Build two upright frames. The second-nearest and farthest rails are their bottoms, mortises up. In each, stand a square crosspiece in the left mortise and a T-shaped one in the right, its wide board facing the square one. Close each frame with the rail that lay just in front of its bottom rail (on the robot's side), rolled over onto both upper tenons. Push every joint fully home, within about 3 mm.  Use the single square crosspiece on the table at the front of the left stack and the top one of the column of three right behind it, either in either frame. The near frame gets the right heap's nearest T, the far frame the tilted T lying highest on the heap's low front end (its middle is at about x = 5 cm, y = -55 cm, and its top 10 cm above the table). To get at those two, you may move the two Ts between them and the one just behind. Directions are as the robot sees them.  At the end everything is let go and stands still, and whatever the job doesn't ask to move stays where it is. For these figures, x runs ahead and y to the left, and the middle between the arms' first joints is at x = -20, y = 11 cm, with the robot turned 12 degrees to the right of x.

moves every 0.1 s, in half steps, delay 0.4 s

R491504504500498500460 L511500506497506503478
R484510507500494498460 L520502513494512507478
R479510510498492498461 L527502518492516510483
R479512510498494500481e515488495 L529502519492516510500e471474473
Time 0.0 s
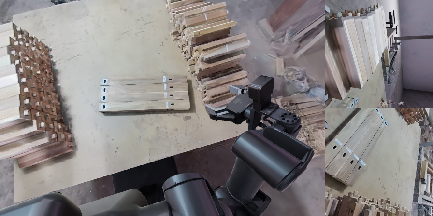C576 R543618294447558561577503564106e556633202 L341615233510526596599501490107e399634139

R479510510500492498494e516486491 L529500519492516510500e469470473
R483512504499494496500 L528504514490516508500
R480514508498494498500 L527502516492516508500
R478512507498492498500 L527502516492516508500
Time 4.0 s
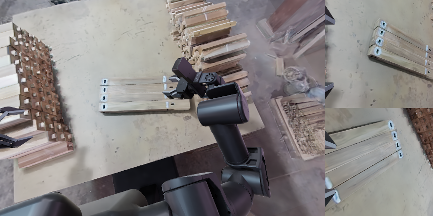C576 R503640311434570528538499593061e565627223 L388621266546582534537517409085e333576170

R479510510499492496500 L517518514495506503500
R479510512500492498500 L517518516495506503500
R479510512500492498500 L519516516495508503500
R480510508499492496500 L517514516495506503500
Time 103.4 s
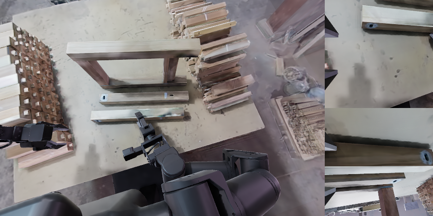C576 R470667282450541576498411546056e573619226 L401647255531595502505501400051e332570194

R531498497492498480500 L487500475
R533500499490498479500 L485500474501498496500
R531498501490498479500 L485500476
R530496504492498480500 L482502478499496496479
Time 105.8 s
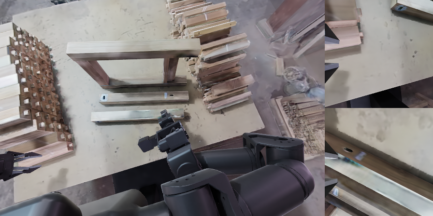C576 R503661284492583556451448570031e581600237 L378650232543590507514501401030e343583145

R534500505492506488500 L470508489500494498500
R533500507494506489500 L470508489498494498500
R533500507494506489500 L472506490498494498500
R536502506492506488500 L470506489500494498500
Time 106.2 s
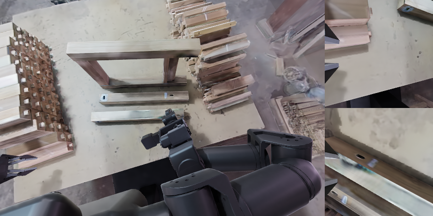C576 R510661284501586551449457575031e582596239 L372652229545589509517501401030e346584141

R533500507494504489500 L470508489
R533500507494506489500 L470508489500496498500
R534502505494506489500 L472508488501494496500
R533500507494506490500 L472508488499494496500
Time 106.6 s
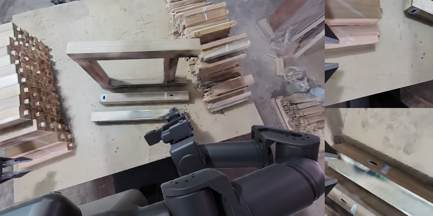C576 R516661286510588546450464579031e583593240 L367653227546588510520501402030e347584138

R536500506494506490500 L472508488498494498500
R535500508496506489500 L472508488
R534502505494506489500e502492498 L472508488498496498500
R531500507494506490500 L472508488499496496500
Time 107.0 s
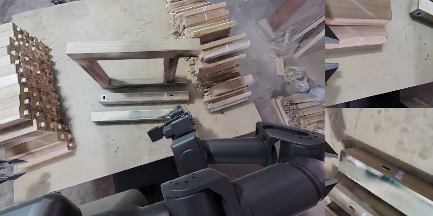C576 R522661287518589542450471582031e583590241 L361654225547587512523502403030e349584137

R534504503494508490500 L472508488501494496500e505512495
R536502504494508489500 L472508490500494498500e507512495
R536502506494506489500 L469508491500494498500
R535500508496506491500 L470508489
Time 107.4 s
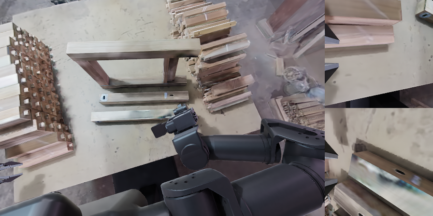C576 R528660289525589539452477584031e584587242 L356656223548587513525501403030e349585136

R534500505496508491500 L472508490500496498500
R532500505496508491500 L473508492501496496500
R531502507496506491500 L472508496499494496500
R534502505494506490500 L470510496
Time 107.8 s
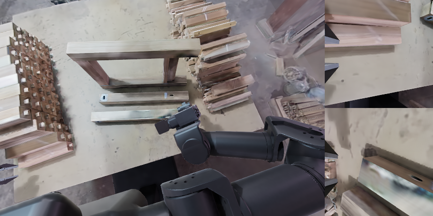C576 R534660290532588534454483587031e584586242 L351657220549586515528501404030e350586136

R534500505494508490500 L472510496500496498500
R531500507496508491500 L471510500
R527500506495506493500 L472510504500496498500
R526500504495504493500 L474510505
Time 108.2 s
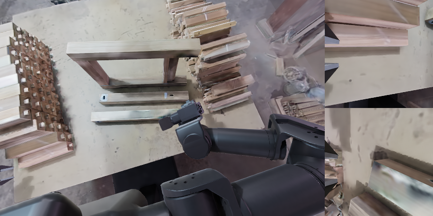C576 R540660291539587530458488590031e584584243 L345659219551585516530500405030e349587136

R523500505497504493500 L477510503500496498500
R520502502497504493500 L481508504
R518502500497504495500 L483508504
R514502501 L484506507500498498500
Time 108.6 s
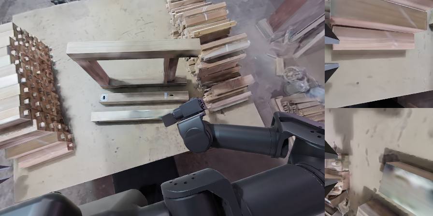C576 R545660292544586525461493592031e584583243 L340661219551584518532500405030e348587139

R512500501498502498500 L484506507
R512500501499504496500 L485506505
R512502501 L487506505500498498500
R510502500 L489506506
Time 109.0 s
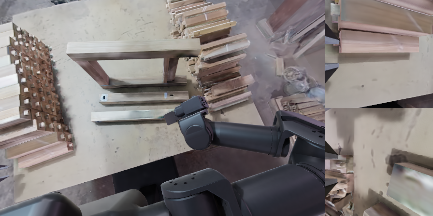C576 R548660293547585523463495593031e584582243 L337662219552583518533500406030e346587141

R509502498497502497500 L489504504
R509500498 L491504504500498500500
R508502502 L491504504
R508502500 L491502502
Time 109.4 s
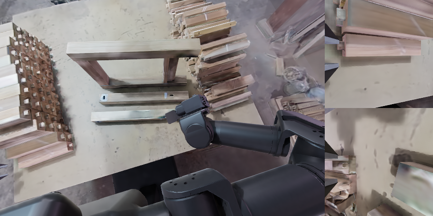C576 R549660294549584522464496593031e584582243 L334664220553583519534500406030e344587144

R508502500 L493502503
R507502497 L493502503
R507502497 L493502503502498500500
R507502497498502498500 L493502503
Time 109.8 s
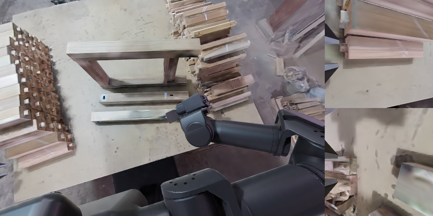C576 R550660294550584521464497593031e584581244 L333664221553583519535500406030e344587145

R507502497 L494502501
R504502499 L493502503
R504502499 L493502505500498498500
R504500499 L495502503
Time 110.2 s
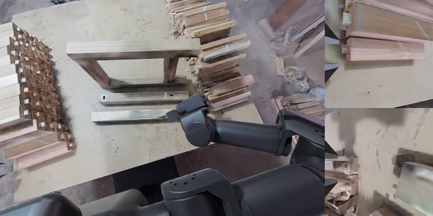C576 R551660294550584521465498594031e584581244 L332665221553583520535500406030e343587146

R504500499498502498500 L494502501
R504500499 L493502503
L493502505
L493502503
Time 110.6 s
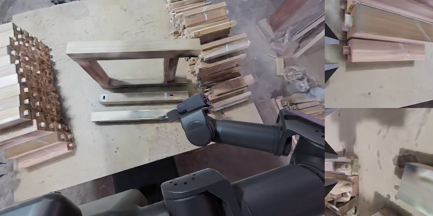C576 R551660294550584521465498594031e584581244 L331665221553582520536500407030e343587147

R502500500 L495500503
L496500501
hold
hold
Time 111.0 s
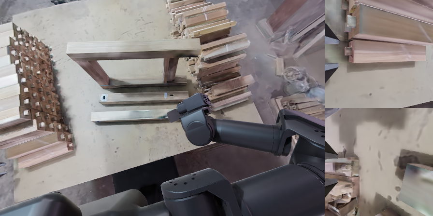C576 R552660294551584520466499594031e584581244 L330666222553582520536500407030e342587148

hold
hold
R508506502 L503508505
R515514505 L509516506
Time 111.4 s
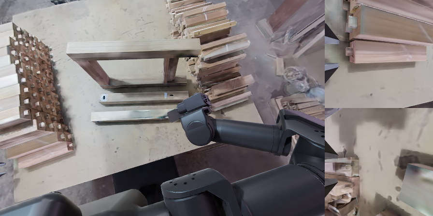C576 R552660294551584520466499594031e584581244 L330666222553582521536500407030e342587148

R521518505 L513520505
R520520502 L513522505
R520518502 L515522505
R520518502 L515522505
R520518502 L515522505
R520520502 L513522505498500500500
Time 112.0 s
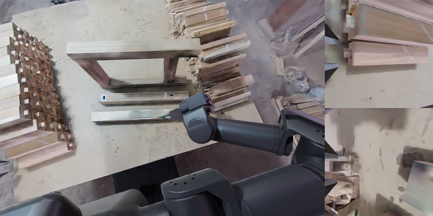C576 R554663295551584520466498594031e584580244 L331669223553582521536501407030e341587149

R522520503498500498500 L513522505
R522520503 L513520505
R520520502 L508512502500498500470
R518520502 L502504498500498500470
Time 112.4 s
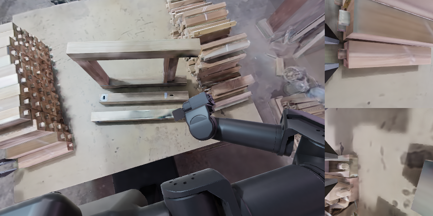C576 R558666297551584520466498594031e584580243 L334673225553582521536501407030e340587151

R518518502 L500502498500500500481
R516518501 L500502500500500500482
R511510498498500500469 L491502496500500500482
R505506495498500500469 L479502491
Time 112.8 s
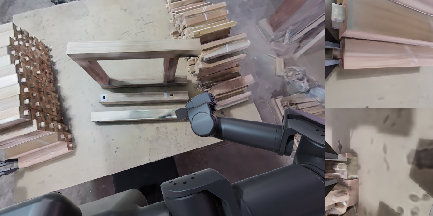C576 R562670298552583520466499594031e584580243 L336676225553582521537500407019e339587153

R500502498498500500481 L472502488
R500502498500500500481 L472502488
R500492500500500502481 L472502488
R500482500 L470502487
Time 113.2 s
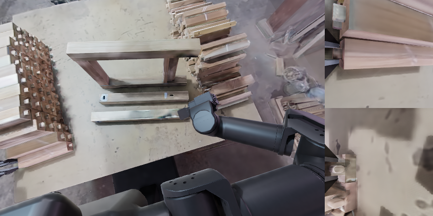C576 R564672299552583519466499594020e584580243 L335676225553582522537501407019e339587153

R500472500499500504490 L470502487
R501472504 L474502488
R503472507502498502490 L474502488
R499478504 L472502488
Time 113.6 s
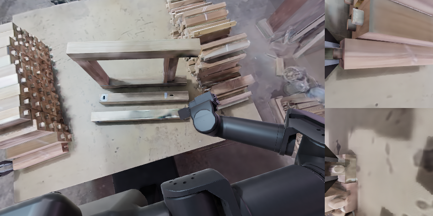C576 R564671298551584518466500594020e585578243 L330676223553582522537501407019e338586155

R501476506500500502490 L470502487
R499480504 L474502488
R500478508 L483502492498500500540
R499482506502500502490 L493502494498500500540
